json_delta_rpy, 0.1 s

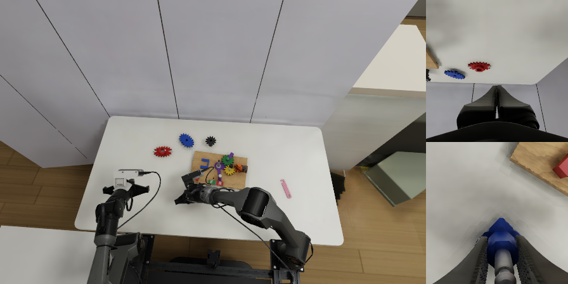R 221 95 26, 24 11 -97, 42 -91 0, 24. L 222 324 186, 68 4 -73, -6 100 0, 0. Camera -95 6 1091, 49 0 -87, 3 -100 1

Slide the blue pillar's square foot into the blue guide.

{"right": {"position": {"x": 2.2, "y": 0.2, "z": 9.8}, "rotation": {"roll": 0.2, "pitch": -0.1, "yaw": 0.2}, "grip": 0.00}}
